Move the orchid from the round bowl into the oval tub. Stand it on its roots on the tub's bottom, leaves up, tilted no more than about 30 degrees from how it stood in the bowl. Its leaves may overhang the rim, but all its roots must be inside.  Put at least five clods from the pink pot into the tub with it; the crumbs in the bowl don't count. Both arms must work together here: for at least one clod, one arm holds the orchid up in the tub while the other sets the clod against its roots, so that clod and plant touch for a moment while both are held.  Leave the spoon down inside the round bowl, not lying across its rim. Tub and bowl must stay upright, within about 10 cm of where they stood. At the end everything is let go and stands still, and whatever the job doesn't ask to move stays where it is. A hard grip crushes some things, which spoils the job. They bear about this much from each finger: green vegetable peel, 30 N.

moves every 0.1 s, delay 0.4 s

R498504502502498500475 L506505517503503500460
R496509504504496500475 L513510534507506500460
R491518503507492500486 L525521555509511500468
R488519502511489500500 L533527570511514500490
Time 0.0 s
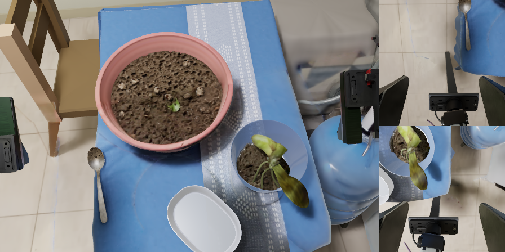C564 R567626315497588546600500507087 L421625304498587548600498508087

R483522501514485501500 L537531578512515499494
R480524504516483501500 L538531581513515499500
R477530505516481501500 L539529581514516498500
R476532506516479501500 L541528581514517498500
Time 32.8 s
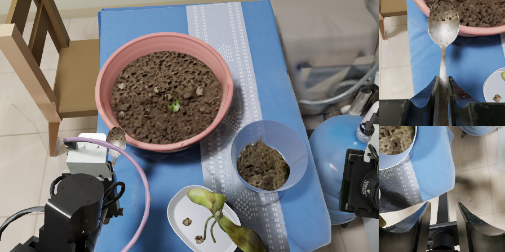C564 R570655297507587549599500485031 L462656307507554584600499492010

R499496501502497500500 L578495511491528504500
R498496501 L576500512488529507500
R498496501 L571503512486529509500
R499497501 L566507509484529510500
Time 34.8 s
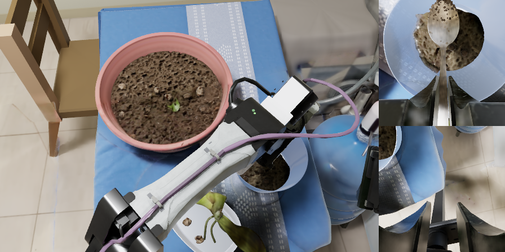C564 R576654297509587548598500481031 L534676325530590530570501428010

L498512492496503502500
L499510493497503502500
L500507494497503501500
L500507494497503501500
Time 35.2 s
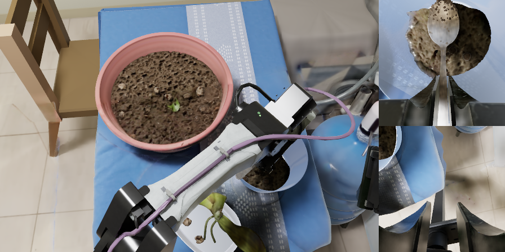C564 R576654297509587548598500481031 L534685325526593525569501428010

L500507494497503501500
L500507494497503501500
L500506495498502501500
L499506495
L499505496
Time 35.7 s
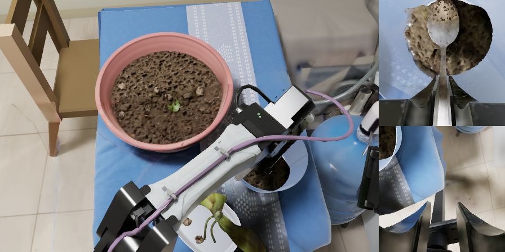C564 R576654297509587548598500481031 L534686324525594524569500428010

L499504498
hold
hold
hold
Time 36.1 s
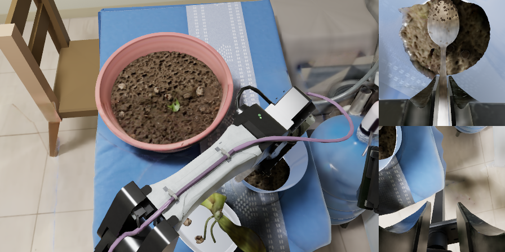C564 R576654297509587548598500481031 L534687323525594523568499427010

L499500500500500500522
L499499501500500500522
L500499501500500500516
hold
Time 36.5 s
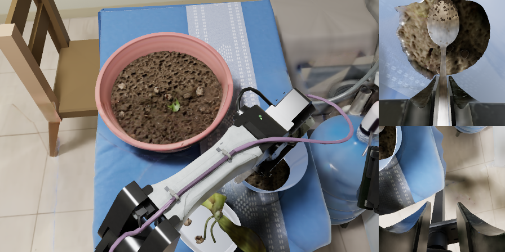C564 R576654297509587548598500481031 L534687323525594522568499426010

hold
hold
hold
hold
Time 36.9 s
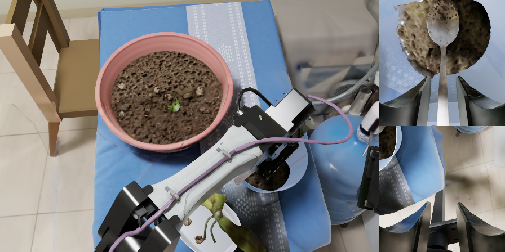C564 R576654297509587548598500481031 L534688322525594522568499426031

L500485501501500498500
L500471501503500497500
L501455502506500493500
L501442502508499491500
L491429511513495487500
L481417520518491483500
L463422534519483484500
L451434549519476486500
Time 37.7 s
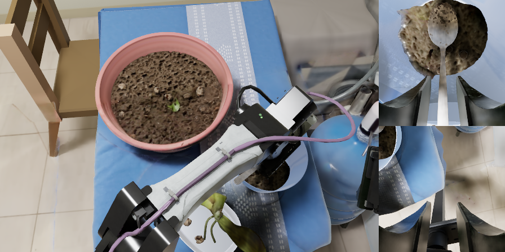C564 R576654297509587548598500481031 L535685323527594523567499426031

L443453559516474489500
L439468558513476492500
L439475555511481493500
L440475554511486494500
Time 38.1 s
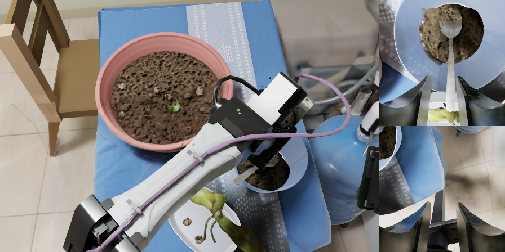C564 R576654297509587548598500481031 L529668326535587535571499430031

L441473554511489494500
L442474554511492494500
L448484549509494495500
L455494546507496496500
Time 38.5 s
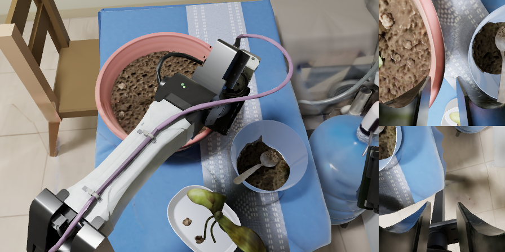C564 R576654297509587548598500481031 L509665344528583548585501448031

L466509540502499498500
L472523534497501500500
L479525526496501501500
L482522517496501501500
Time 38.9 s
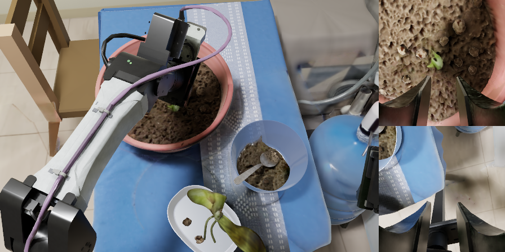C564 R576654297509587548598500481031 L487663358524580555591501459031

L489509508
L495498504
L497493502
L498492501
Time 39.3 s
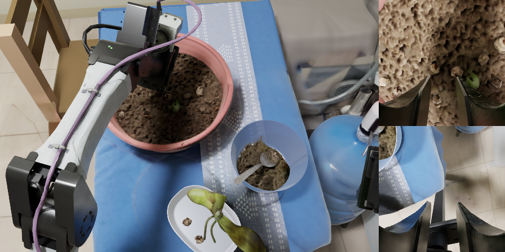C564 R576654297509587548598500481031 L477672369523582553592500461031

L497494501
L497494501
L497504501499499500500
L497516500496499501500
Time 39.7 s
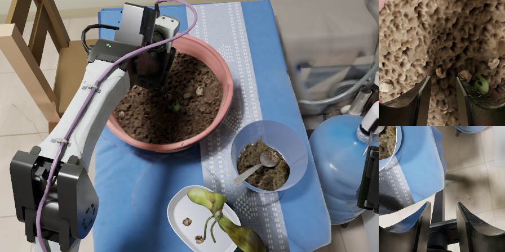C564 R576654297509587548598500481031 L476674371523583552591500460031

L498522499495499501500
L498525499495499502500
L498521498495499501500
L498517499496499501500
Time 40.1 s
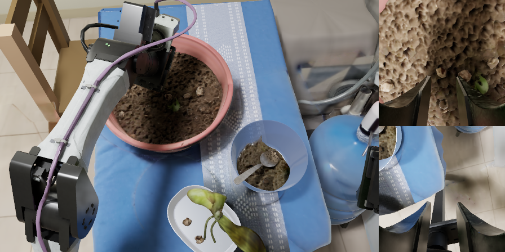C564 R576654297509587548598500481031 L476674371523582552591500459031

L499512499497499501500
L499508499
L499504499
L499502500
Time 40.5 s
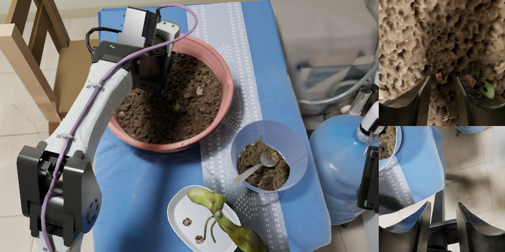C564 R576654297509587548598500481031 L476679371522585548591499460031

L499502500
L499502500
L499503500
L498503499
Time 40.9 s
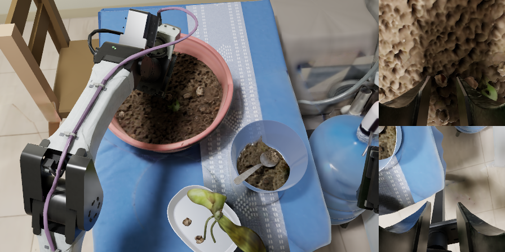C564 R576654297509587548598500481031 L476681371522586547591499460031

L498502500
L499502500
L499502500
hold
L499502500
L499502500
L499502499
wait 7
L500501499500500500494
L500501499500500500494
L500501499500500500487
L501501499500501500487
L501501498499501500488
L500501498499501500491
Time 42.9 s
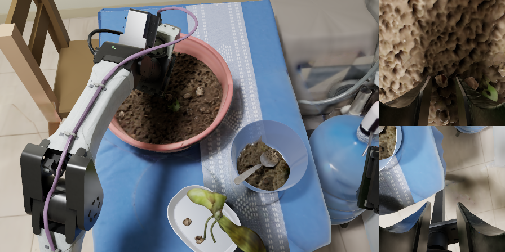C564 R576654297509587548598500481031 L475682371522586547592499460028

L500501498499501500492
L500502498499501501495
L499501498499500501495
L499501498499500501504
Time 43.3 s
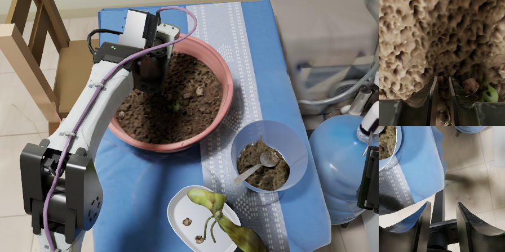C564 R576654297509587548598500481031 L476682371522585547592499460014

L500501498
L500501498
L500501498
L500501498
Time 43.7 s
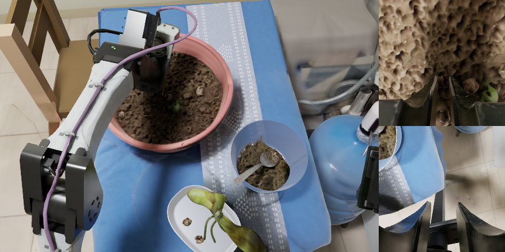C564 R576654297509587548598500481031 L476682371522585547592499460014

L500501498
L501485500503500499500
L501469501507500498500
L502452499511500497500
L502436496514500496500
L509425477517499494500
L516417462521498493500
L525427445520498491500
L533436442521498489500
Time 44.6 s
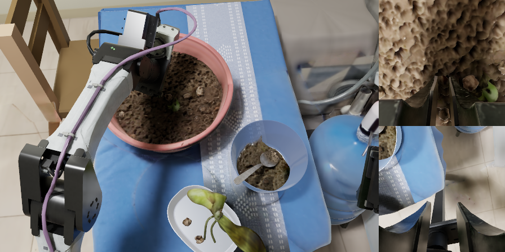C564 R576654297509587548598500481031 L475681369522586546592498460014

L533450441519497488500
L530460442518496488500
L530468444518495486500
L531473445518495483500
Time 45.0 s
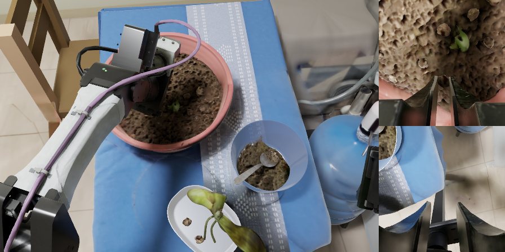C564 R576654297509587548598500481031 L478670350523584549591499459014

L530488448517495482500
L528499452516495481500
L524510463511495487500
L522514474506495493500
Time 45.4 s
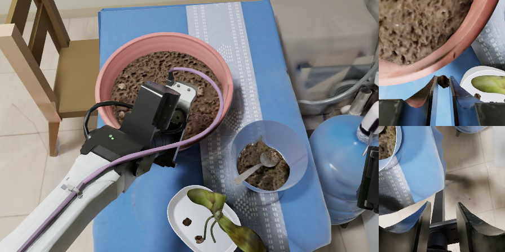C564 R576654297509587548598500481031 L487669323527581552590497457014

L522507490505495495500
L521507497504496496500
L516501504505496495500
L513493508506496494500
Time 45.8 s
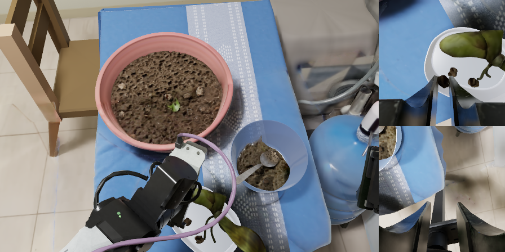C564 R576654297509587548598500481031 L491680300530580552589495455014

L513484512508496492500
L514482513508497491500
L514482512508498492500
L514482512508498492500
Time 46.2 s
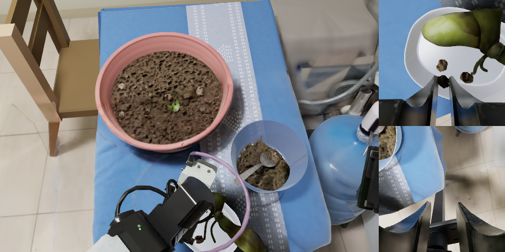C564 R576654297509587548598500481031 L494687294526583549590497456014

L512495510504499495500
L510507508500499499500
L507517506497499503500
L504523504495500505500
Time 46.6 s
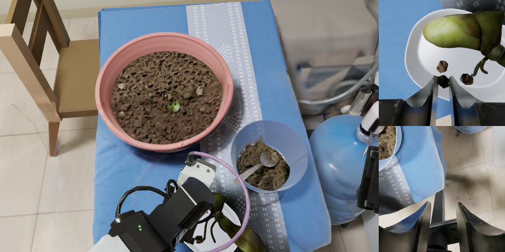C564 R576654297509587548598500481031 L494687295526582550590497458014

L505516505496500503500
L507509507498500502500
L508502508
L508498507
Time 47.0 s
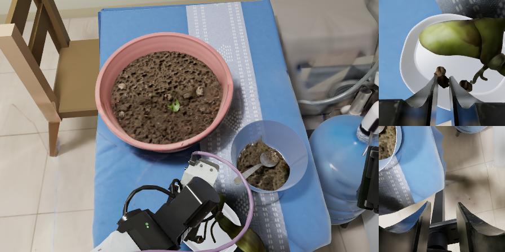C564 R576654297509587548598500481031 L495691295524584549591498458014

L507495506
L507495506
L507495506
L507495506
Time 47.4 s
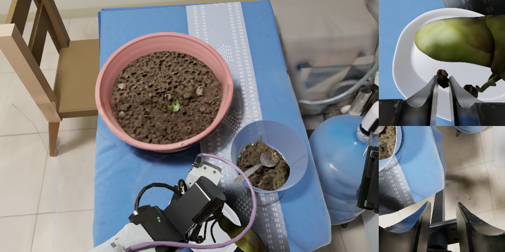C564 R576654297509587548598500481031 L495696295520587545591501459014

L505496505
L503498503
hold
hold
hold
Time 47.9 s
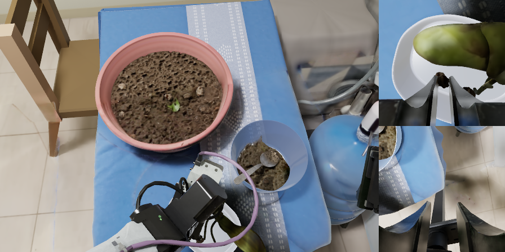C564 R576654297509587548598500481031 L496695296521586546591500459014

hold
hold
L500500500500500499520
L500500500500500499520
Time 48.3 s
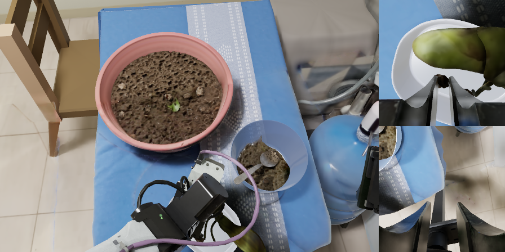C564 R576654297509587548598500481031 L497695297521586547591500459014

L500500499500500500515
hold
hold
hold
hold
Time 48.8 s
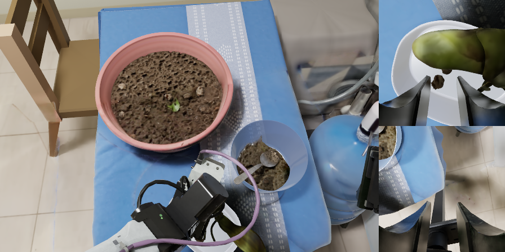C564 R576654297509587548598500481031 L497695297522586547591500459032

hold
L499484500504500496500
L499468501508500492500
L501446503513502486500
L500433504517504482500
L500438519515512487500
L501448534513519494500
L503463555510524502500
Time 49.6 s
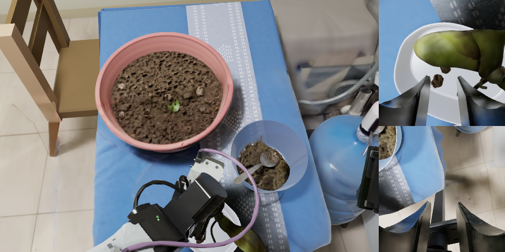C564 R576654297509587548598500481031 L498690298526583550591497458033

L508468566509529504500
L509481569506529506500
L506490567504528507500
L506497565503524507500
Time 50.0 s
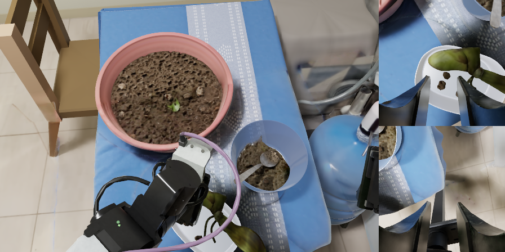C564 R576654297509587548598500481031 L497671306539569560588492453033

L506501564502522506500
L505507560501518505500
L504511556499516504500
L503515544497512504500
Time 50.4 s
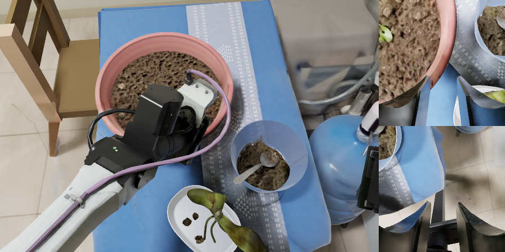C564 R576654297509587548598500481031 L497663333547567557578499438033

L502516534496509503500
L502515520496507502500
L502513512496506502500
L501510504497505501500
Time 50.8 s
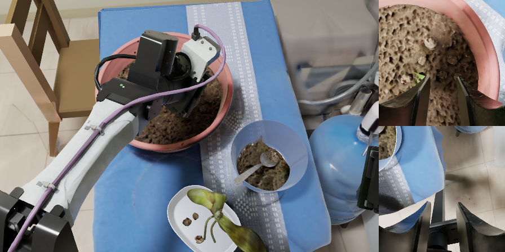C564 R576654297509587548598500481031 L497664358551567554570503429033

L501508499497504501500
L500507496497504501500
L500506497498504501500
L500506498498504501500
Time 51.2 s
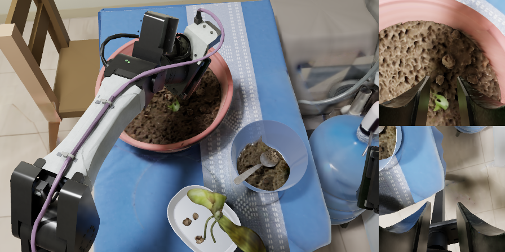C564 R576654297509587548598500481031 L497667367552569551568503427033

L500507498498504500500
L500506498499503500500
L500505498
L500503498
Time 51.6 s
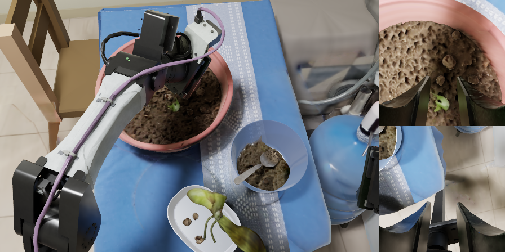C564 R576654297509587548598500481031 L497667367552569550568503427033

L500503498
L500503498
L500503498
L500503499
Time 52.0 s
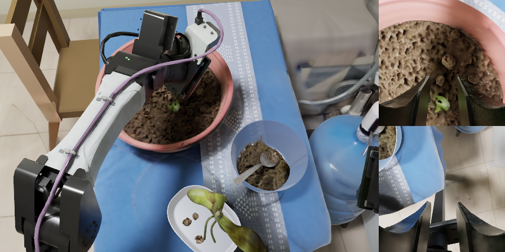C564 R576654297509587548598500481031 L497668367553569549566502425033

hold
hold
hold
L501498501
